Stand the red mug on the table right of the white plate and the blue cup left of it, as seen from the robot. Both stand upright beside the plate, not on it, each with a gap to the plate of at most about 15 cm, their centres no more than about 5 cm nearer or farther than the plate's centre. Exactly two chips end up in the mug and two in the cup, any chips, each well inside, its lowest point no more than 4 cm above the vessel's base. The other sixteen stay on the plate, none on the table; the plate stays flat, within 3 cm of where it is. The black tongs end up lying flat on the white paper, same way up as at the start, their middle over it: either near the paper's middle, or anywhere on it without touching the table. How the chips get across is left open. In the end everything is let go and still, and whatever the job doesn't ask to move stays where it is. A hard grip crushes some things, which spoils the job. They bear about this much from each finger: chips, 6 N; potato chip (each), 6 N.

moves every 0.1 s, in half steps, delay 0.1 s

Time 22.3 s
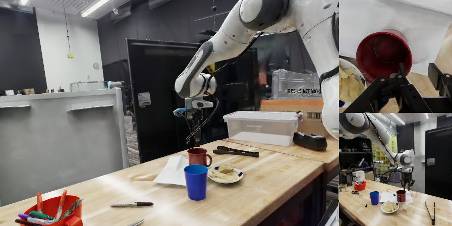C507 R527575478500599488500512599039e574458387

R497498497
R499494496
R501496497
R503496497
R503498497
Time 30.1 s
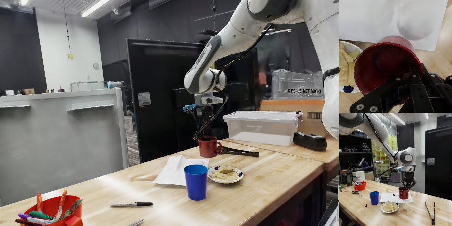C507 R543571475501599488515511598008e579452381

R594494466500528506492
R591494464501530508492
R590494465501530508492
R588496466501530508492
R588496466501530508492
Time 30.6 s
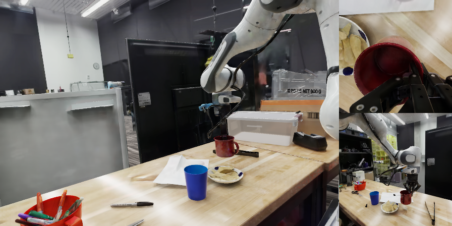C507 R563570472500599489532511594008e586448376

R586496466501530508492
R584496467501530508492
R571514471501526508492
R555528474501522508492
R529528478501516508492
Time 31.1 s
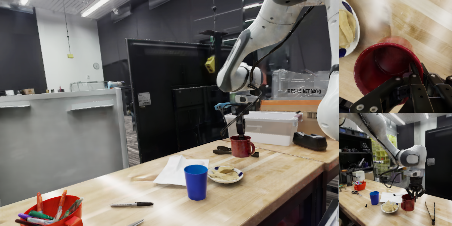C507 R580572469498599489546511588008e591446373

R510536484501510508492
R494538489501506508492
R492540494501504508492
R491538497500502506492
R492536501500502506492
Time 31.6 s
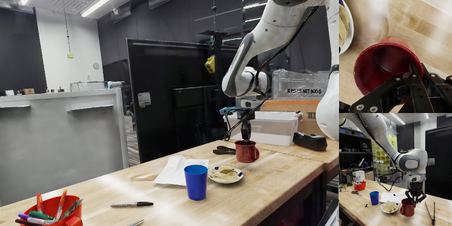C507 R582577467497599489549511586008e591446374

R492532501500500506492
R490526501500500506492
R489524499500500506492
R489522499500500506492
R489522499501500508492
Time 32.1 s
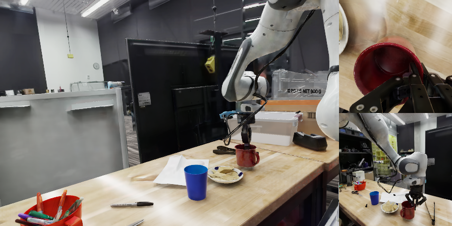C507 R582581467497599489550511586008e590448376

R489524499501500508492
R491520499501498508492
R491516499500498506492
R491510499500498506492
R491508499500498506492
